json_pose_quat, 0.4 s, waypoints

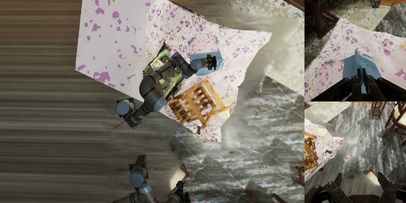R 380 -356 429, 50 2 -87, 1 -100 -2, 88. L 831 544 178, 65 9 -76, -7 -98 -18, 9. Camera 309 280 1967, -3 2 -100, 98 -19 -3
{"right": {"position": [0.380, -0.356, 0.429], "rotation": [0.012, -0.966, -0.002, -0.258], "gripper": 0.088}, "left": {"position": [0.831, 0.544, 0.178], "rotation": [0.074, -0.935, 0.065, -0.342], "gripper": 0.009}}

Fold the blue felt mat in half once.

{"left": {"position": [0.832, 0.545, 0.179], "rotation": [0.069, -0.936, 0.062, -0.340], "gripper": 0.022}}
